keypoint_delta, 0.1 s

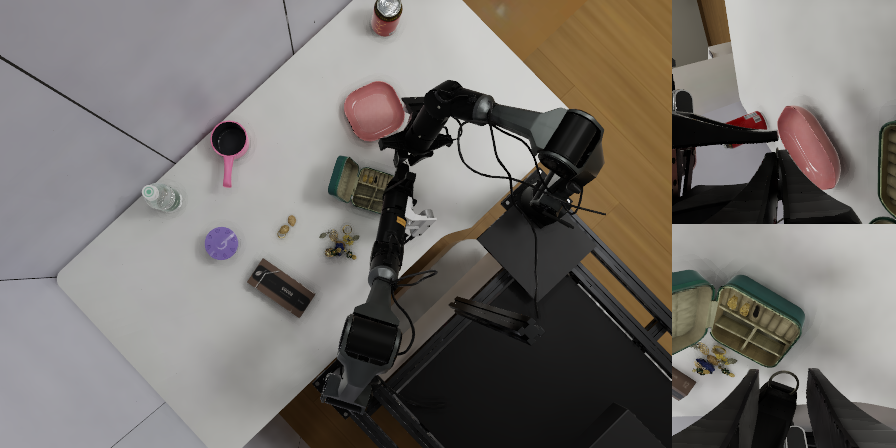R 158 1321 225, -24 89 -39, 95 31 11, 32. L 155 1322 204, 20 44 87, -24 89 -39, 2. Camera 1436, 0 100 6, 100 0 0

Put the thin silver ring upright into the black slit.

R498503507495499500503501501 L501499497500496502498504498
